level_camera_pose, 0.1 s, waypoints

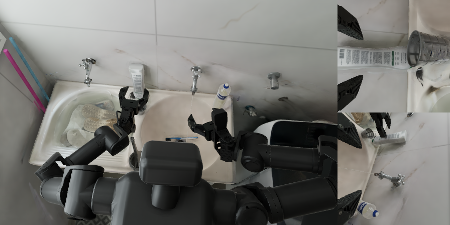R 155 982 436, -27 50 82, 95 1 30, 94. L -139 1115 626, 15 25 96, -99 4 15, 82. Camera 1267, 2 92 40, 100 -2 0
R539746359473550582595501530094 L465779406515525596401504515082

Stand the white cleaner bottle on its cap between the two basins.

R539745359474550583595501530094 L461773397515525596401504514083
